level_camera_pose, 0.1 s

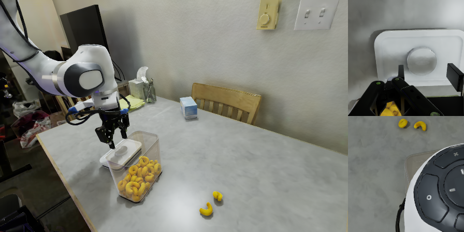R -242 383 536, 1 100 0, 44 0 90, 64. Camera 464, -3 47 88, 100 7 0
R439596384501600500544500590064

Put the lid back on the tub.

R439603384500600500543500590064
